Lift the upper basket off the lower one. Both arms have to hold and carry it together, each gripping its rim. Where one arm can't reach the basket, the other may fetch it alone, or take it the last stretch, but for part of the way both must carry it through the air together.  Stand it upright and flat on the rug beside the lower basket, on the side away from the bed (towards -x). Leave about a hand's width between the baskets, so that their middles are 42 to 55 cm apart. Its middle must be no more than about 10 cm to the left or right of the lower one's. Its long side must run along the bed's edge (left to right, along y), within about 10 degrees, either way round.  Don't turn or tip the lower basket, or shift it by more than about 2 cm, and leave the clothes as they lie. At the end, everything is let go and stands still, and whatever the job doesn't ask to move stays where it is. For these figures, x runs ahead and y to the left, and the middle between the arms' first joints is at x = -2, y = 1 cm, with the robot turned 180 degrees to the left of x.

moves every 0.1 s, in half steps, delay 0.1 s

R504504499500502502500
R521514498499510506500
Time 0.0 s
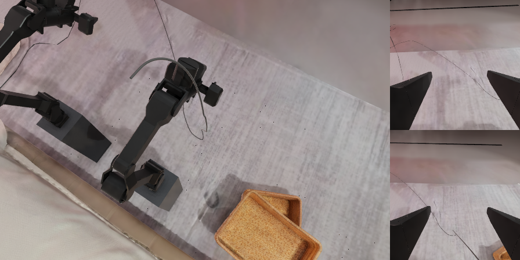C571 R511699364542562566585498448087 L405702431541564565584501446087

R540528493500520512500
R563544487501532516500
R581558478504540521500
R595572466505548527500
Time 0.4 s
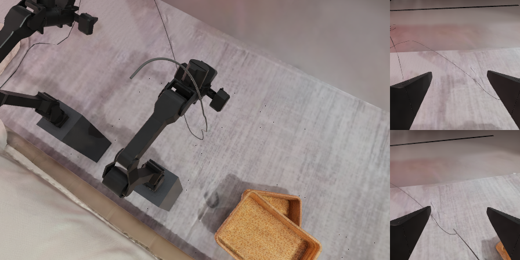C571 R520705362547565559576505435086 L405702431541564565584501446086

R609586450507558530500
R614598433508566532500
R615610413512572535500
R613616392514578535500
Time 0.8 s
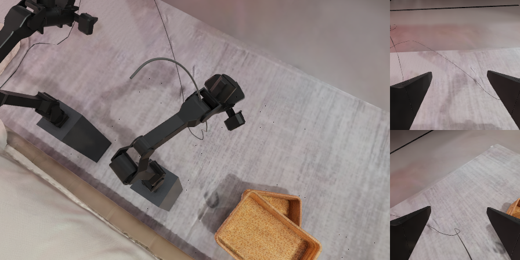C571 R542723350554573541539521411086 L405702431541564565584501446086

R605624369516584535500
R588630349518588534500
R569634334521592532500
R546636323523594531500
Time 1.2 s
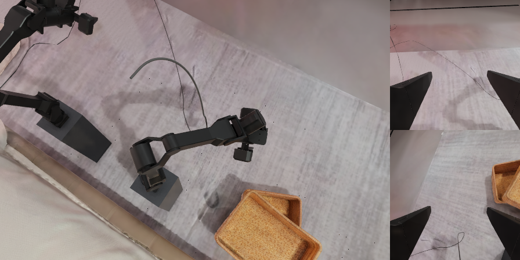C571 R560745327554582521485533407086 L405702431541564565584501446086

R520634321524596527500
R494632320524596525500
R468628328522594522500
R448620338521594520500
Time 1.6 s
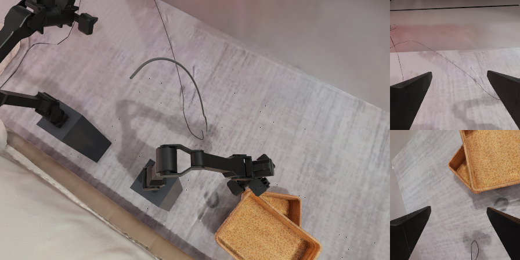C571 R564775287542591498421536451086 L405702431541564565584501446086

R433610356521590516500
R421600374520586514500
R414590393518580513500
R412578413516572511500
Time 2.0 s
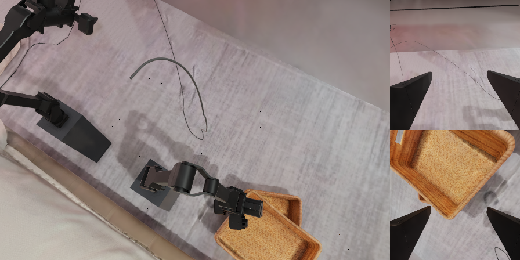C571 R550796259528595489405529512086 L405702431541564565584501446086

R415566430513564508500
R424556448511554508500
R437544464509544506500
R453530477508532503500
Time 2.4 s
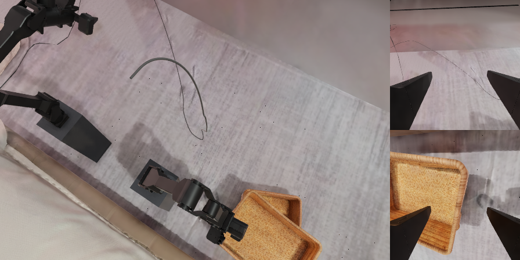C571 R534809246517598487418521553086 L405702431541564565584501446086

R472516487504518503500
R489506496502506502500
hold
hold
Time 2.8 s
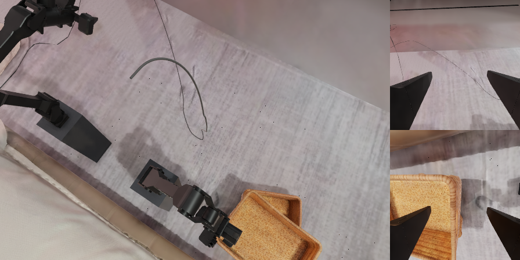C571 R529812244514598488424518562086 L405702431541564565584501446086

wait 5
R504512501500500500472
R507522497500500500472
R511528498500498500485
R513528496500498500507
R511528498
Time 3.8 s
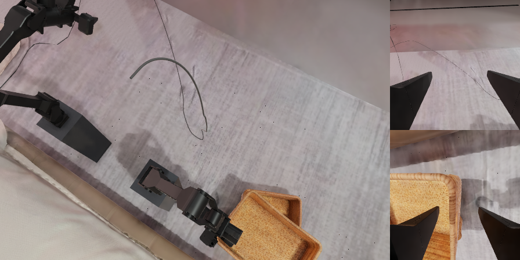C571 R530816244513598488424518562059 L405702431541564565584501446086

R513528498
R513528498
R511524498
R507524497500500500491
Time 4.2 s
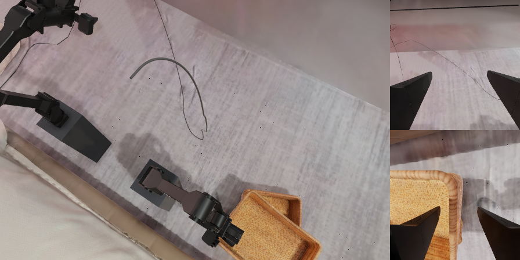C571 R532822244513598489423517562057 L405702431541564565584501446086

R507526495500500500491
R505528495
R505528495
R507530497
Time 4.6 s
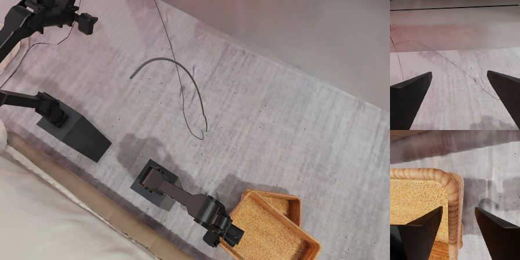C571 R533827243513599489423517562048 L405702431541564565584501446086

R507530497
R507528495
R507522495
R504512499500500500460
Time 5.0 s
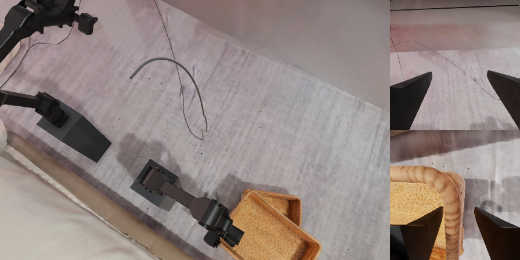C571 R534833242513599489423517562048 L405702431541564565584501446086

R502502498500500500460
R500500500500500500468
R502500500500500500489
R500500500500500500492
